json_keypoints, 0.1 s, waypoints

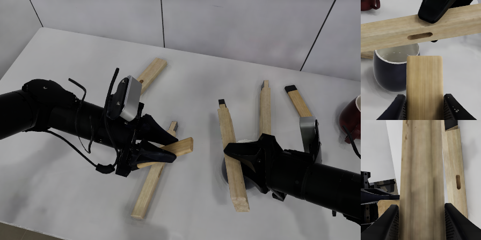R 273 -65 168, 32 84 -43, -15 -40 -90, 34. L 262 51 167, 11 -89 -44, -97 -18 13, 28. Camera 30 -29 625, 54 14 -83, 25 -97 0
{"right": {"points": [234.9, -165.8, 219.8, 277.2, -53.6, 192.4, 269.0, -75.4, 143.8]}, "left": {"points": [249.3, 157.6, 219.9, 238.8, 46.3, 170.1, 285.4, 55.0, 163.8]}}

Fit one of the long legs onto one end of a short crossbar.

{"right": {"points": [244.6, -155.9, 220.9, 278.6, -45.5, 186.6, 275.7, -52.2, 168.0]}, "left": {"points": [250.9, 146.9, 219.3, 251.9, 37.9, 168.2, 271.4, 41.3, 165.3]}}
